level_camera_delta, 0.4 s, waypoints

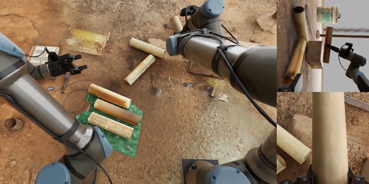R 232 643 629, -10 90 42, 98 1 22, 48. L -303 653 485, 95 0 32, 0 -100 0, 87. Camera 825, -1 91 42, 100 2 0

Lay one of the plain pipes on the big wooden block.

R661473456499543500461 L500500500500500500500
